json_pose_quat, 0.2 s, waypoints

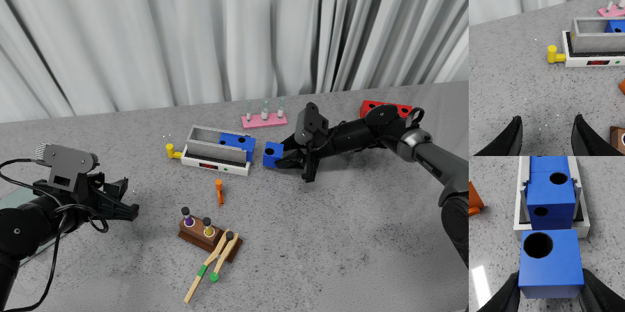R 448 -120 58, 28 75 -59, 94 -35 -1, 40. L 351 218 164, 75 -32 -57, -39 -92 0, 37. Camera 8 50 657, 60 -8 -80, -14 -99 0
{"right": {"position": [0.448, -0.120, 0.058], "rotation": [0.260, -0.736, -0.505, -0.368], "gripper": 0.040}, "left": {"position": [0.351, 0.218, 0.164], "rotation": [0.094, 0.869, -0.178, 0.453], "gripper": 0.037}}

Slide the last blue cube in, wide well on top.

{"right": {"position": [0.452, -0.118, 0.071], "rotation": [0.259, -0.730, -0.502, -0.385], "gripper": 0.000}, "left": {"rotation": [0.092, 0.871, -0.177, 0.449]}}
